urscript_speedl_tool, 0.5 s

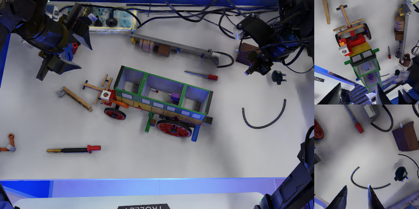R 289 662 388, -12 98 13, 74 0 67, 28. L -130 599 358, 42 90 11, 47 -32 82, 45. Camera 856, 5 92 38, 100 -6 0

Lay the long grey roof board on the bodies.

speedl(in_tool([0.000, -0.002, 0.000, 0.00, 0.00, -0.01]), a=5) # right
rq_move(174) # right
speedl(in_tool([0.029, 0.057, 0.070, 0.01, 0.31, 0.60]), a=5) # left
rq_move(123) # left
